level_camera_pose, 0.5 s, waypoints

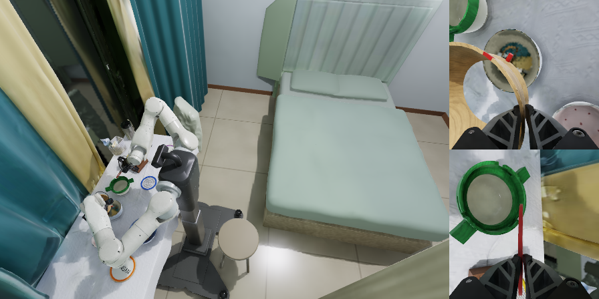R -678 1324 911, -62 77 13, -74 -64 20, 4. L -733 1354 604, -21 95 23, 64 31 -70, 3. Camera 1519, 0 78 63, 100 0 0
R330831478438577513426436520004 L317838401479595523564531430003

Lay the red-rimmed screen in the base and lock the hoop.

R329835470429569513433427515000 L317838401479595523564531430000
